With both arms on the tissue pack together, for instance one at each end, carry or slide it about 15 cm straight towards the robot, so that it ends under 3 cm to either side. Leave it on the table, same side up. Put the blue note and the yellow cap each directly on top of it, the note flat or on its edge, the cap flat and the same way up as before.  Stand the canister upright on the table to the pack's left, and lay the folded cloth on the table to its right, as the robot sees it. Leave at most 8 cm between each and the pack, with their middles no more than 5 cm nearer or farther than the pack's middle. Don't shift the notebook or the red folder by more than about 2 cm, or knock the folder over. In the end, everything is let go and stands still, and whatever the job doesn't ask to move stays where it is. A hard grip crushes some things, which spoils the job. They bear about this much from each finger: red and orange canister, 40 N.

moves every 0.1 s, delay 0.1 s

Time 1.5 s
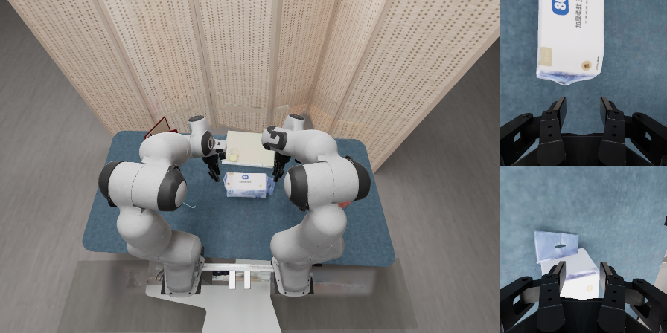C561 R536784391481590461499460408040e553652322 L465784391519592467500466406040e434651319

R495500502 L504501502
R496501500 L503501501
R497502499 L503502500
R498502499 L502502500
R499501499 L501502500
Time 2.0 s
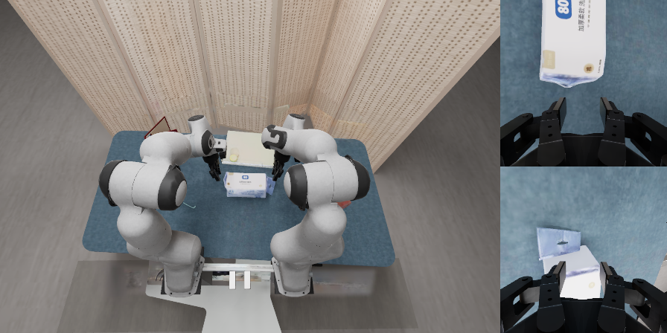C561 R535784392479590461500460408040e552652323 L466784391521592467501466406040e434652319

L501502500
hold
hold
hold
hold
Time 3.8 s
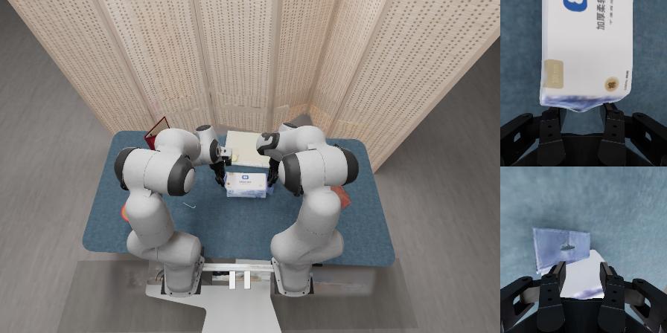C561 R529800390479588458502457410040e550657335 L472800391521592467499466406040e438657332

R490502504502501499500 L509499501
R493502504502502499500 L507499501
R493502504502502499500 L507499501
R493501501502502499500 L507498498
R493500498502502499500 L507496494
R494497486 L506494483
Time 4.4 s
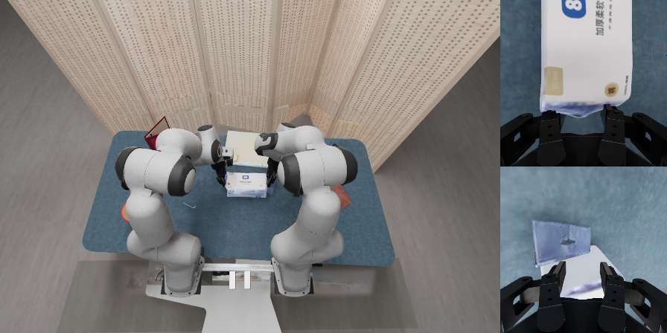C561 R528800391479588458501457410040e550657334 L473800391521592467499466406040e438656331

R494495475 L506492473
R495493457 L506490455
R495492442 L506489440
R494492432 L505489431
R494492429503501499500 L505489427
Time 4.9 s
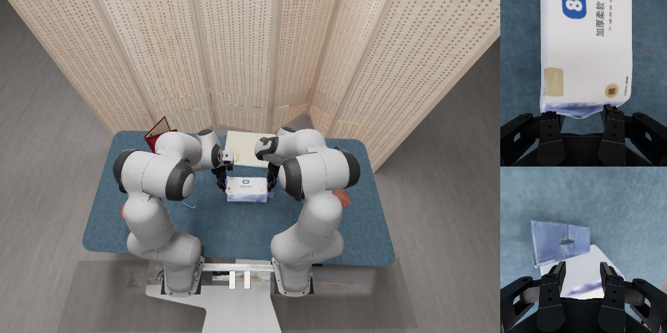C561 R529800380479588457500456410040e550654328 L474800380521591465499464407040e438654326

R493494429504500500500 L504491428
R493496430504500500500 L504493429
R493499438504500500500 L504496438
R493503445504500500500 L504499446
R493502462504499500500 L504498463
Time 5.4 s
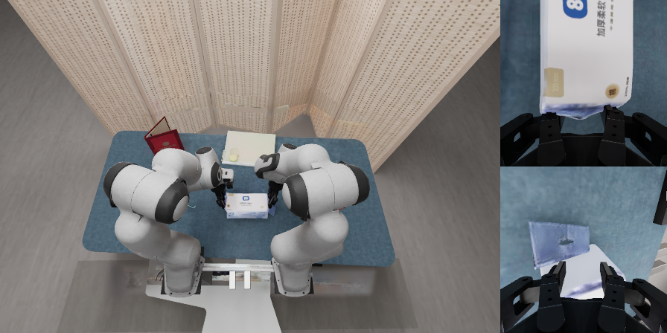C561 R529800361479588457499456410040e551650316 L474800360521591465501464407040e437650313

R493502474504499500500 L504498476
R494501483503498500500 L504497485
R494501488 L504497490
R494501490 L505496492
R494501491 L505496492
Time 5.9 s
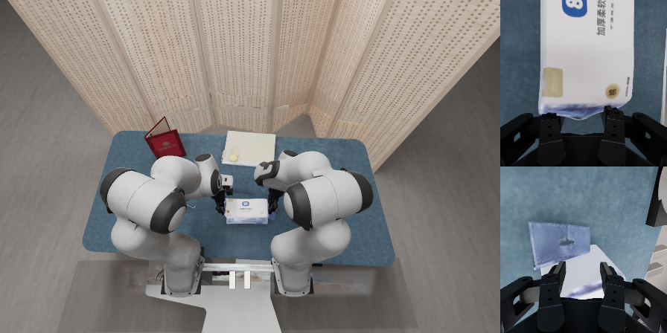C561 R528800355479589459499458409040e551649310 L474801354521592466501465406040e437650308

R494500491 L504496493
R494500491 L504496494
R494500492 L504496495
R494500492 L504496495
R494500492 L504496495
R494500492 L504496495
R494500492 L504496495
R493500492 L504496496
R493500492 L504496496
R493500492 L504496496
R494500492 L504496496
R501500493 L497495496
R508499493 L490495496
R515496497 L483489500
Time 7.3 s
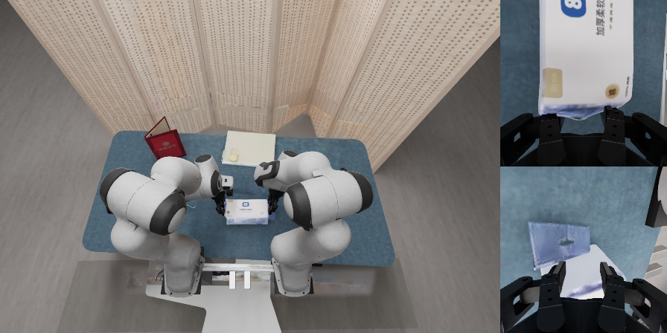C561 R529800354479589459499457410040e551649310 L474801353521592466501465406040e437649307

R523492501 L477484505
R511483514503498501528 L459480511502505496494
R497474527504497502528 L443479515504508492494
R476467539506495504525 L424487513507513485500
R461464547507493505516 L412497508509517480500
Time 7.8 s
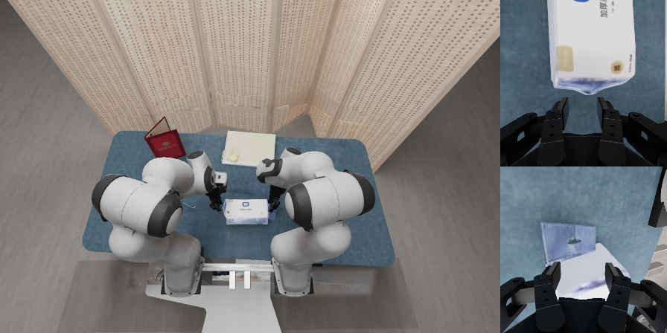C561 R528796361477589461501461408059e551649309 L463797360525592470493471405034e433649305

R450465549507492506508 L407504505510520478500
R443467550506493506500 L408508506510522477500
R445475552505494506500 L414508513509522478500
R448484555504494506500 L419509521508522480500
R453495560504495506500 L433509523505518484500
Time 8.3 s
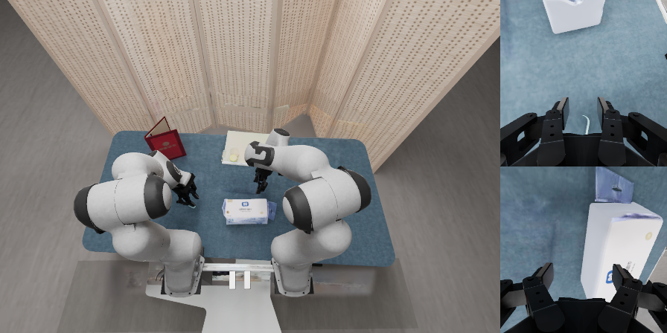C561 R509783381472591469512472405067e549650312 L432798366544587477465493406034e425650310

R456503563505495506500 L445510520503515487500
R460513568507495506500 L465509510499511492500
R463520573509495507500 L479507502498508495500
R467527578511495507500 L489504496497505497500
R469532581512494507500 L493501493497503498500
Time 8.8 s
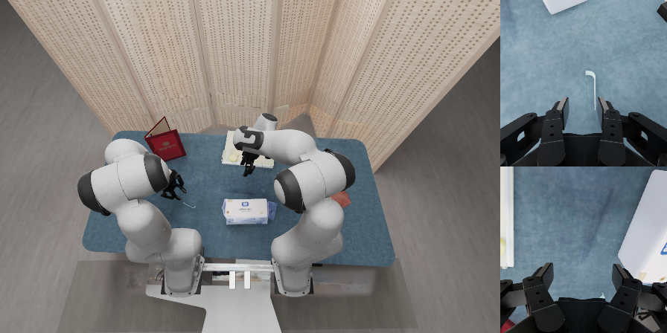C561 R494783405466591477519482403067e544655329 L420801373549584476454501411034e421653322

R470534581512494507500 L494499492497502498500
R471534580512495507500 L494498492497502498500
R475528567510496506500 L493498493498502498500
R480523556508497505500 L493499495
R488514537505498503500 L495500497
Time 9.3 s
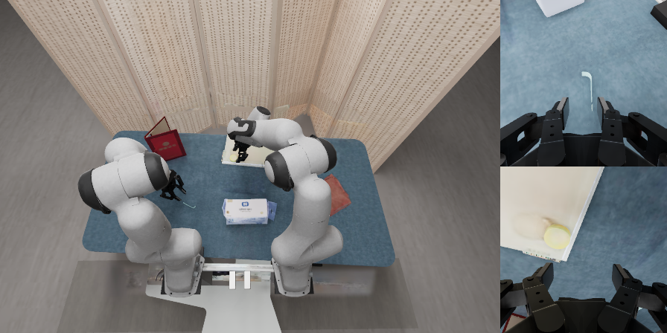C561 R485794429461591486525496403067e540665346 L419800371550582473452501412034e421653324

R494506524504498502500 L498501499
R498501514503499502500
R500498509503499501500
R501498506
R502498505
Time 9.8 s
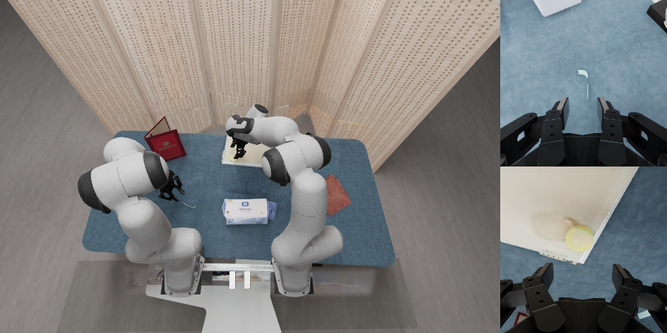C561 R483796434460591487527498404067e539670351 L418800371551582473452500412034e421653324

R502499504
R503500503
R502500502
hold
hold
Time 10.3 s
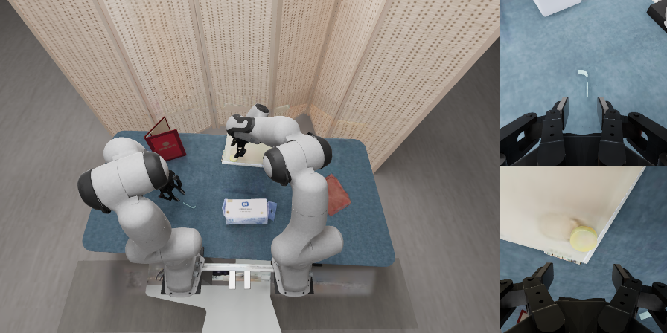C561 R483795435459591489527500404067e539670351 L418800371551582473452500412034e421654324

hold
hold
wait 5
R501510500 L504507495
R502520500 L507515490500499501500
R502529500 L511522487
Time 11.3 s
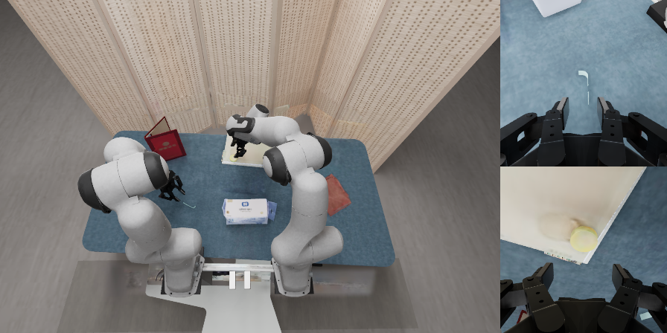C561 R483797435460591489527500404067e539671352 L419801370551582472452500412034e421654325

R501534500 L513527485
R499531500 L513527486
R498526502 L511526488
R497520503 L510523491
R497517505 L509521493
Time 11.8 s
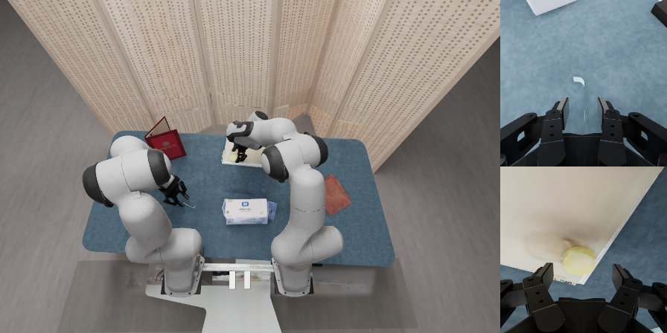C561 R484807434461591488527499404067e538675356 L423808366551581472452499412034e421655329

R496510505 L506516495
R496505505 L503511496
R496501505 L500507497
R496498505 L499505498
R497498504 L499504499
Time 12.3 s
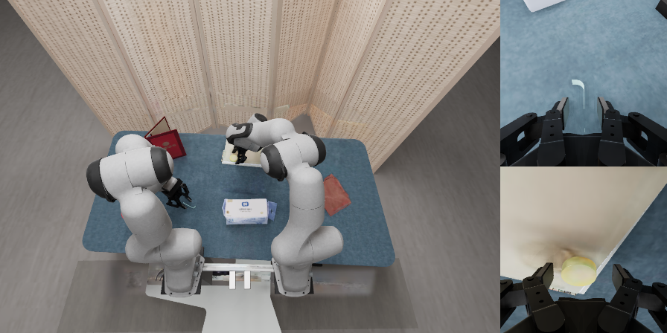C561 R484811434462592488527499404067e538677358 L425811365551581471452499412034e422657332

R497498503 L499504499
R498500501499501502460 L500504498501499501466
R499500500499501501460 L500502498501499500466
R499500499499500501460 L500501498500499500470
R499500499499500501460 L500500499500500500479
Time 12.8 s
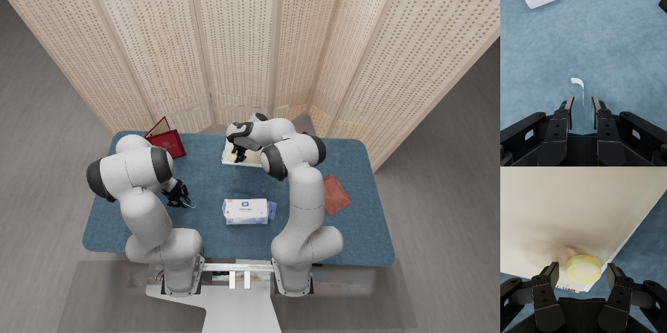C561 R483811435460591489526500404047e538677358 L425812365550582473453500412011e422656332

R500487498499500500460 L501486500500500500489
R501475497499500500461 L502471500
R507462482499497500461 L519453498
R514450466499494500461 L536436493
R524448443499490499490 L557428488
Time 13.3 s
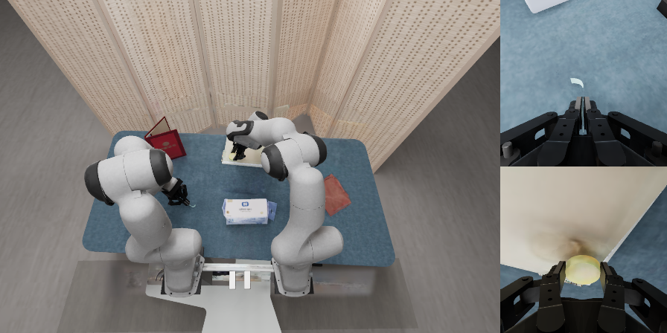C561 R482807436459590488528500404039e539675356 L427808366550582473452500412002e423655326

R533450424500487498490 L570426483
R539455412500486497490 L577430479
R542458406500486497490 L577435476
R542460404500486498490 L580449476
R542460405500486498490 L582461476
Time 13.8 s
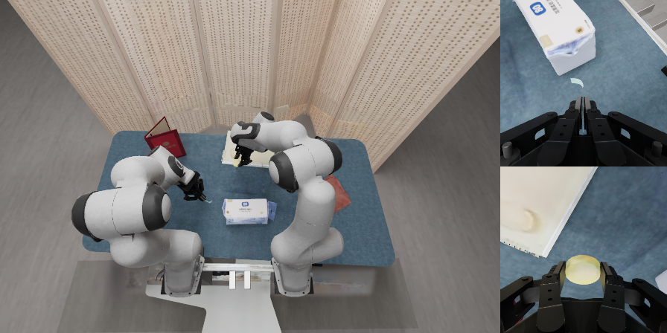C561 R491791412461590480545500411039e544660337 L455785362550582473451501413002e427649298

R543463405501486498490 L583478476
R543466406501486498490 L583490476
R543475405501487498490 L568498482
R543483404502487498490 L553501486499498502498
R543492406502487498490 L530500493499497502498
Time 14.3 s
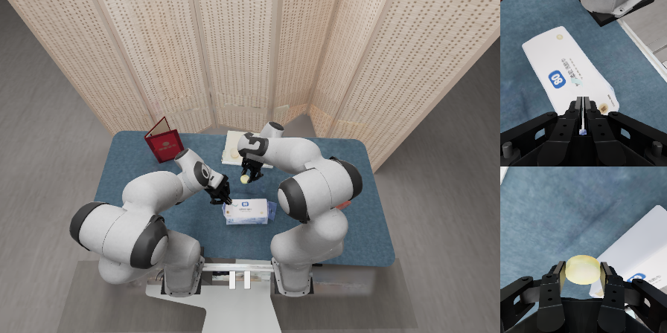C561 R501782386465590473560499420039e548650315 L483780355551582473451502413002e428649287

R542497408502488499490 L514500498498497501498
R535499422502490499490 L504499501498497501498
R529499436502493499490 L501499502498498501498
R519498457502496499490 L501499502
R512498472 L501498502
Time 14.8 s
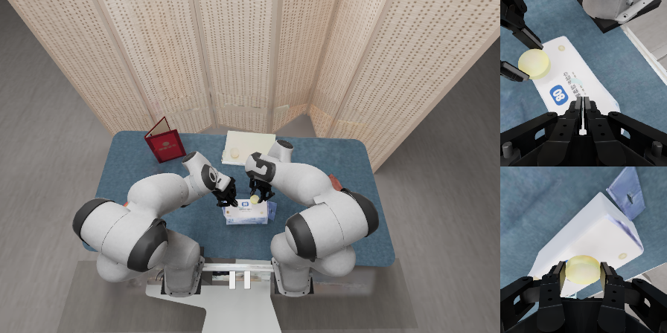C561 R513782360470590469571499429039e550648292 L488781354551582473452501412002e429649287

R507498482 L501498502
R504499486 L502498502
R504499487 L501498502
R504500487
R503499488
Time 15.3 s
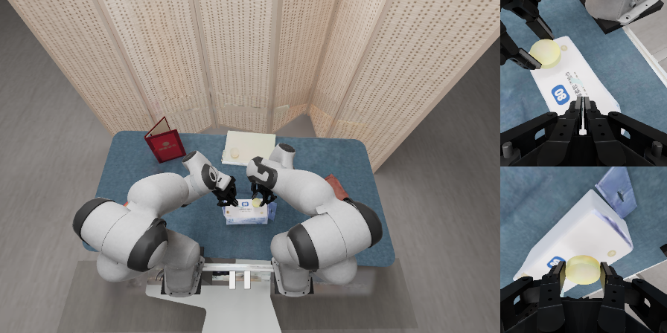C561 R514782358471591469572500430039e551649286 L488780354551582474453500412002e429649287

R503498492
R502498496
R501498499
hold
hold
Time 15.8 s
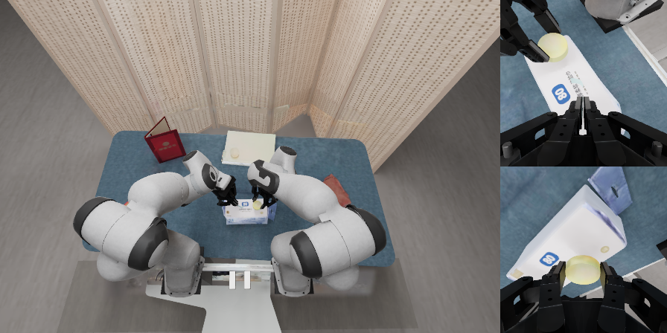C561 R515781355470591470572500430039e552649283 L488780354550582473453500412002e429649288

L501499498
L501499498
hold
hold
hold
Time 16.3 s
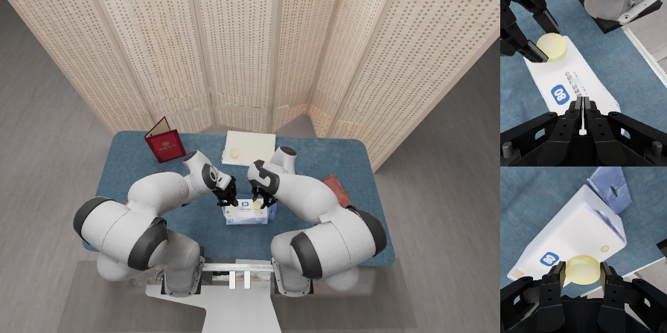C561 R514781355470591470571500430039e552649282 L488780354550582473453500412002e429649288

R500502501
R500502501
R500509502 L500507500
R499516502 L500515500
R499519503 L500518500
R499521504 L500521501
R499519504 L500520503
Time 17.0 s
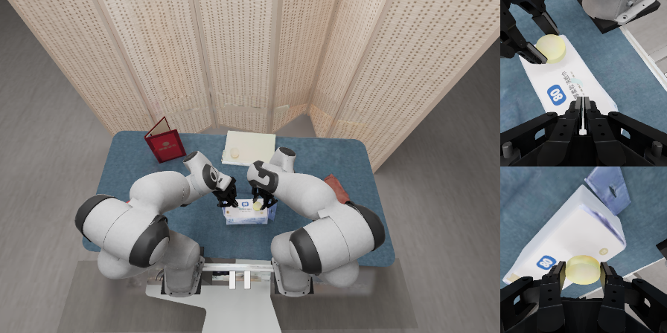C561 R515785354472591469571498430039e552649286 L488783353550582471453497412002e430649290

R498518504 L500519505503500499498
R497513505502499502490 L500515505503500499498
R497508505502499503490 L501511506503500499498
R496505505503500503490 L501508506503500499498
R496503506503500503490 L501506506504500499498
